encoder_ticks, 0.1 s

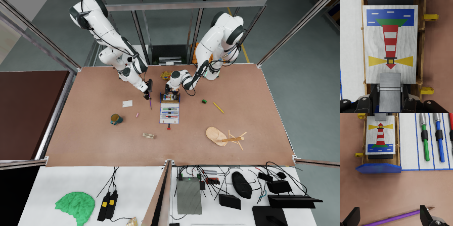R joints 49 -3 -6 -149 35 157 -76, 343 -175 134, 1 34 -94, 100 -4 0, 88. L joints -41 22 -14 -125 11 146 29, 324 69 61, 0 0 -100, -100 4 0, 38. Camera 859 38 1039, -33 -2 -94, 0 100 -2
2609,2019,1983,355,2451,3835,1189,88,1585,2299,1891,622,2177,3712,2373,38

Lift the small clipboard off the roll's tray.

2609,2019,1983,355,2451,3835,1189,88,1596,2230,1864,601,2147,3663,2384,0
